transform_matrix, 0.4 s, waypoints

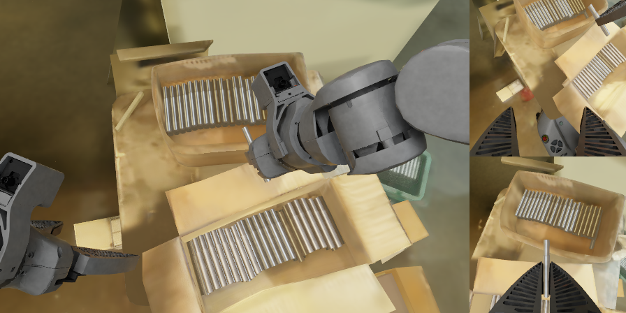R 583 -94 887, 24 17 -96, 35 -93 -8, 11. L 450 160 936, 11 -24 -96, -46 -87 17, 119. Base. Camera 375 -14 1508, 31 -6 -95, -10 -99 3
right matrix: 0.905 0.348 0.243 0.583 0.314 -0.934 0.168 -0.094 0.286 -0.076 -0.955 0.887; gripper: 0.011
left matrix: 0.881 -0.462 0.105 0.450 -0.428 -0.871 -0.243 0.160 0.204 0.169 -0.964 0.936; gripper: 0.119
base: 0.000 0.000 0.000

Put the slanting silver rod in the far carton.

right matrix: 0.925 0.093 0.369 0.690 0.024 -0.982 0.185 -0.070 0.380 -0.163 -0.911 0.876; gripper: 0.004
